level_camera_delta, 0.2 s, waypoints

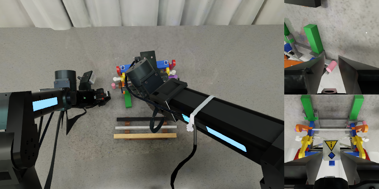R 20 593 290, -8 78 62, -99 1 -13, 37. L -136 710 269, 55 78 32, -82 56 4, 23. Camera 761, 0 93 38, 100 0 0

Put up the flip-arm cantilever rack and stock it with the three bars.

R499494502500501503463 L500500500501500500501
